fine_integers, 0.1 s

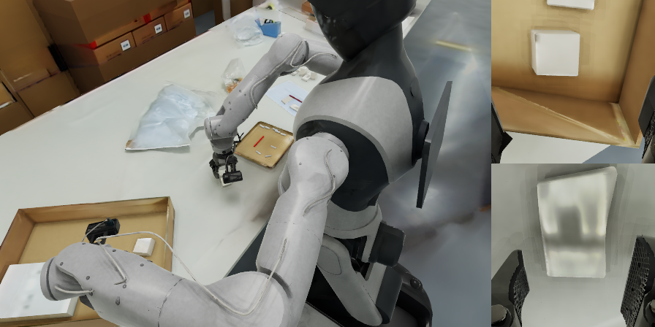R 381 78 32, 1 -1 -100, 66 75 0, 58. L 311 566 167, 29 -24 -93, -64 -77 0, 79. Camera -95 609 874, 38 -55 -74, -82 -57 0
38087,7791,3231,10959,29315,-16,5819,31065,56624,16661,27889,-10041,5404,7949

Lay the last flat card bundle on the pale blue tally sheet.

37919,7822,2400,11029,29369,1,5794,31061,56643,16636,27881,-10043,5410,7962
